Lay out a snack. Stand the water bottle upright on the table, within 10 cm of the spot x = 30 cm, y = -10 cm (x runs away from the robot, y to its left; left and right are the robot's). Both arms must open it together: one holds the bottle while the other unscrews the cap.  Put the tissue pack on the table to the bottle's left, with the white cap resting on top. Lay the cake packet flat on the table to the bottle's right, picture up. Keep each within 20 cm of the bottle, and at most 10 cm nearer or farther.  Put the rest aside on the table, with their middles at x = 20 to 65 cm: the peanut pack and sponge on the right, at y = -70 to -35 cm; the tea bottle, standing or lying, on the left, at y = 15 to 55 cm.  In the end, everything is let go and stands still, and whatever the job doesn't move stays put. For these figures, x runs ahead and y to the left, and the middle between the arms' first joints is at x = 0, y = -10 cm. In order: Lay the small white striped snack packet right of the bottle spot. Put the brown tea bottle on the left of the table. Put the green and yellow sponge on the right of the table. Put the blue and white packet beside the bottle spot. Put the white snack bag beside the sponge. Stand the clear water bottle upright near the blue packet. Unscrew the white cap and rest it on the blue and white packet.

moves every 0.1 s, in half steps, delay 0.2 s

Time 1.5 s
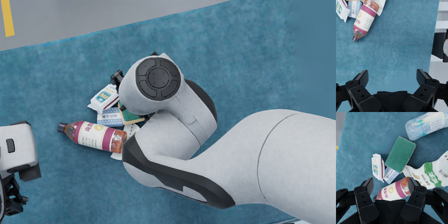C571 R476709326476594525565535433060e561588247 L431679275497600500529501404085e467594163

R438586534
R457576531
R470556524
R478540518
R484524512
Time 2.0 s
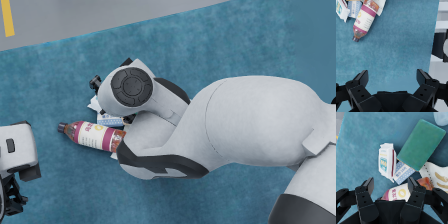C571 R465723330474593526568537436060e551594262 L431679275497600500529501404085e467594163

R487514509
R492508506
R493506504
R494506505
R495508503
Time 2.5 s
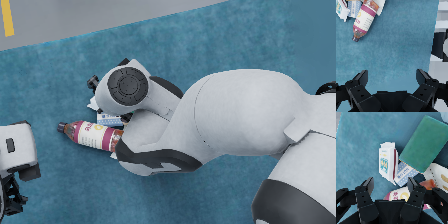C571 R463725331473593526568537436060e548596265 L431679275497600500529501404085e467594163

R497508503
R497508503
R497508503
R497508503
R495508503
R495508503
R496506501
R498504501
R498502501
hold
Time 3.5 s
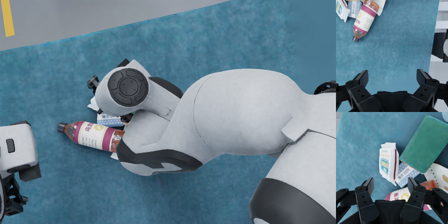C571 R463726331473593526567537436060e548596266 L431679275497600500529501404085e467594163

hold
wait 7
R497508503
R494516507
R488530511
R485542514
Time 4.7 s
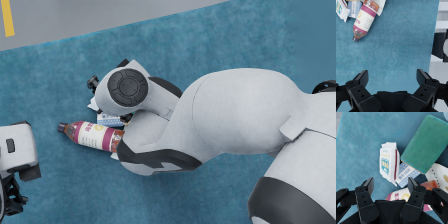C571 R463727332473593526567538436060e547597267 L431679275497600500529501404085e467594163

R483550516
R482554518
R482554518
R482554518
R485546516500498500500
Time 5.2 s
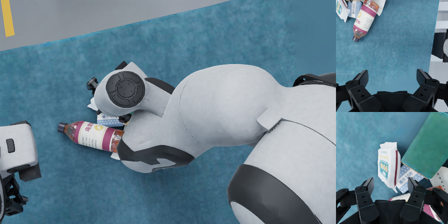C571 R461735334473593526567537436060e542602271 L431679275497600500529501404085e467594163

R485540514
R488528511
R493518510
R494508507500500500460
R497500503500500500460
